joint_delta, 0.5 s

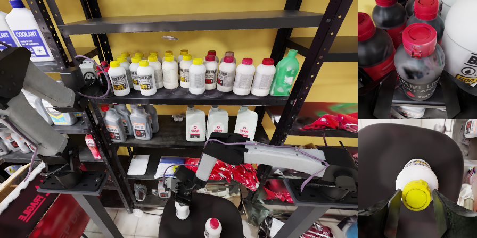R joints 69 190 111 20 -12 -19, 150 59 -494, -1 54 -84, 100 2 0, 47. L joints 6 78 24 50 4 0, 398 425 47, 100 2 -7, 2 -100 0, 66. Camera -293 4 375, 80 8 -59, 7 -100 -4

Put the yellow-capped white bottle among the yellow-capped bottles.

R501463484480500501456 L506383435431511501510
